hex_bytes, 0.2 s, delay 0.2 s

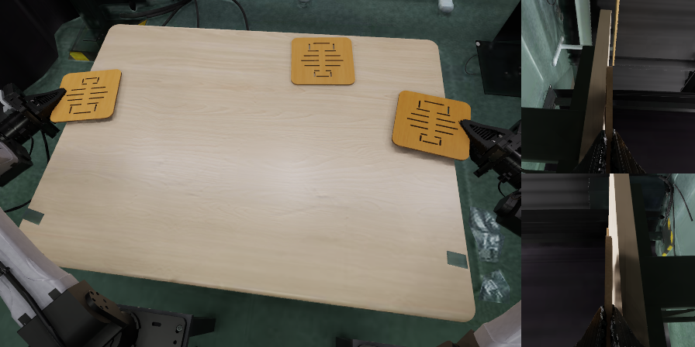R 376 536 341, -55 3 84, -1 100 -4, 4. L -483 543 463, 59 2 80, -2 -100 4, 4. Camera 547, -5 91 42, 100 5 0

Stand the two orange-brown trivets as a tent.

70678E7A97988519CCFFF7028907CC8688B5677FFF
